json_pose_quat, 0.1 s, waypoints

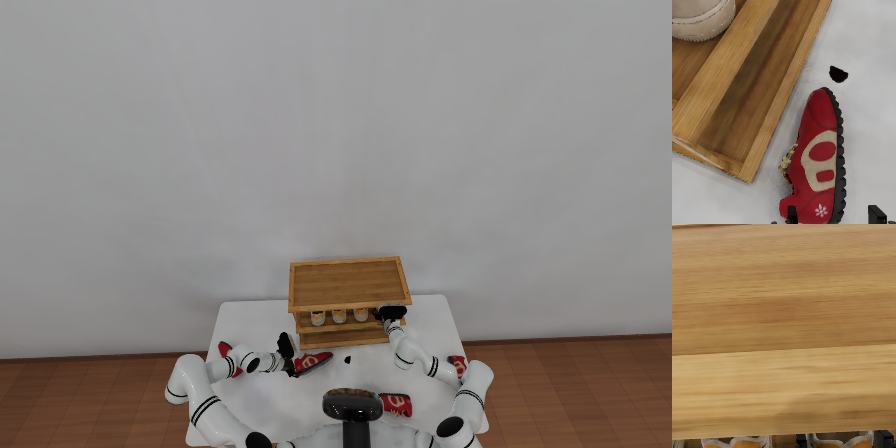R 497 -182 241, 79 1 -61, 1 -100 -1, 61. L 346 191 114, 23 -36 -90, -92 -40 -7, 61. Camera -85 46 1366, 70 -4 -72, -6 -100 -1
{"right": {"position": [0.497, -0.182, 0.241], "rotation": [0.006, -0.898, -0.005, -0.440], "gripper": 0.061}, "left": {"position": [0.346, 0.191, 0.114], "rotation": [0.090, 0.811, -0.542, 0.201], "gripper": 0.061}}

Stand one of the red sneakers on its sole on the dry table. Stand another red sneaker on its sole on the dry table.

{"right": {"position": [0.450, -0.189, 0.241], "rotation": [0.005, -0.899, -0.004, -0.438], "gripper": 0.062}, "left": {"position": [0.345, 0.191, 0.114], "rotation": [0.090, 0.811, -0.543, 0.199], "gripper": 0.062}}
